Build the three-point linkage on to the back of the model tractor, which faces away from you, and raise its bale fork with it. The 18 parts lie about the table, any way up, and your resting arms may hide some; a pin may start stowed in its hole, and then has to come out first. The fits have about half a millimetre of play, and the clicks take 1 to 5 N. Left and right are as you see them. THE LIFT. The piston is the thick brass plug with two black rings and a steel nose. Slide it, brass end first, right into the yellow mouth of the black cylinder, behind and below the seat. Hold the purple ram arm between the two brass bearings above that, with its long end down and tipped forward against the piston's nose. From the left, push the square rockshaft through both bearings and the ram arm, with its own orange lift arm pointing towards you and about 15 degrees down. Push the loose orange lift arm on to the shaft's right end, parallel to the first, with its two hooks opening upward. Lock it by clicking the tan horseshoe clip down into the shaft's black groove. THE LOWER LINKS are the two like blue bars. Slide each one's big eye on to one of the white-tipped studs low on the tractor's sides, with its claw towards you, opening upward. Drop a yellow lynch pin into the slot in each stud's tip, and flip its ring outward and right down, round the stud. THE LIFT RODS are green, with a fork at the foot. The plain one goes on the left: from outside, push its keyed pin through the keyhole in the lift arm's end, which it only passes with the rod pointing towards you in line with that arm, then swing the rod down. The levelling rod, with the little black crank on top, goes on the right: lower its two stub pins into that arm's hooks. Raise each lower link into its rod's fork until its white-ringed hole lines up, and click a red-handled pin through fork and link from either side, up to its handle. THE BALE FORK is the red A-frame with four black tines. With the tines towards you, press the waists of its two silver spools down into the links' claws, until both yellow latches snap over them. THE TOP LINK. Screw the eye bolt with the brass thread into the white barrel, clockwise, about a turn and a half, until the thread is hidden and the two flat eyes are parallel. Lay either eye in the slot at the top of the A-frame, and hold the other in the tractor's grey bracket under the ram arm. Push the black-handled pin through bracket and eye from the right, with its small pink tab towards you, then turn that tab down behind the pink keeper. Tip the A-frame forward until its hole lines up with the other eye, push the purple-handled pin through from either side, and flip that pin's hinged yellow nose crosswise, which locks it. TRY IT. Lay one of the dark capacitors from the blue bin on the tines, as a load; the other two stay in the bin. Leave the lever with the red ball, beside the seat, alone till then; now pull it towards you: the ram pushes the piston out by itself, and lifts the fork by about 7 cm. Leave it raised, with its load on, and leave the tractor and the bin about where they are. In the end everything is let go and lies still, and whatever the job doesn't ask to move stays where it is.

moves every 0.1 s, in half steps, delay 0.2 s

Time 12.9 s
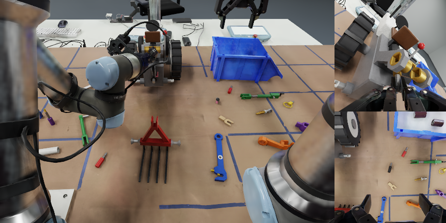C544 R553564403502600499600499505088 L485596416532535588570429503012

L496502504
L498500504
L498500504
L496500504
L496500504500500502514
L496500504500500502508
L496500504500500502508
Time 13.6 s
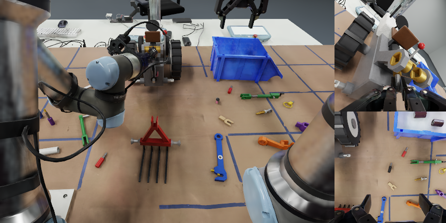C544 R553564403502600499600499505088 L485596416532535588570429503012

L498500504500500502508
hold
hold
hold
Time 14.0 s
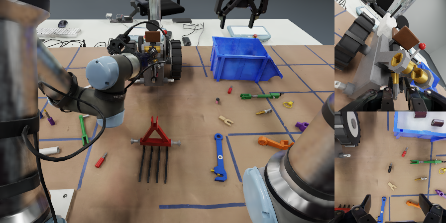C544 R553564403502600499600499505088 L484596417532535588571429503020

hold
hold
L500500492
L501500486
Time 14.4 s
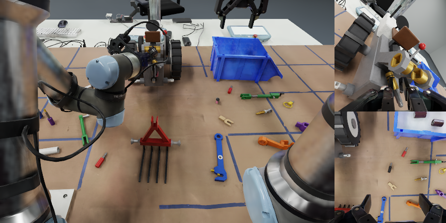C544 R553564403502600499600499505088 L484596417531535588571430503020

L501500472
L502500460502500502500
L500502460505500514500
L500504464511498525500
L499506472514498541480
L499508482519498553480
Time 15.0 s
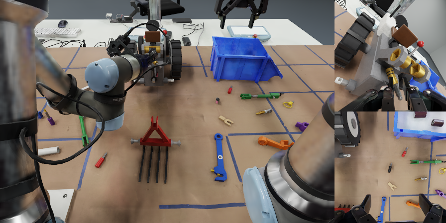C544 R553564403502600499600499505088 L484596413531535588572431502020

L499510488519498561480
L498510492519498567490
L498510494515498559493
L500508496513498551500
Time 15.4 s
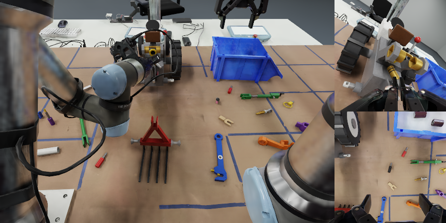C544 R553564403502600499600499505088 L484596411523534591585447499003

L500508496508498534500
L500506498505498520500
L500504498503500510500
hold
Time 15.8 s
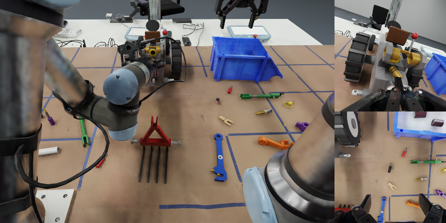C544 R553564403502600499600499505088 L484597410515533593594466497000

hold
hold
hold
hold
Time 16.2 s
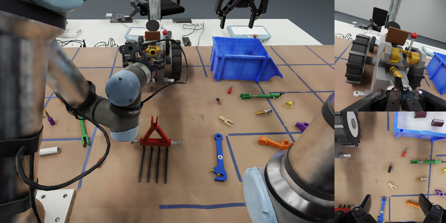C544 R553564403502600499600499505088 L484597410514532594595469496000

hold
L500502504
L500500508
L499500514
L499498518
L499498522
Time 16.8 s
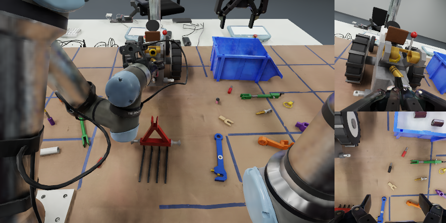C544 R553564403502600499600499505088 L484598410514532594595470496000

L499498522
L499498524
L497498524
L497498524
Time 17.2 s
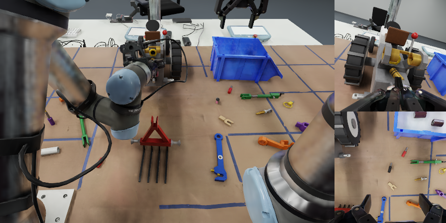C544 R553564403502600499600499505088 L484598412514532594595469496000

L497498524
L497498524
L499496524
L499498522
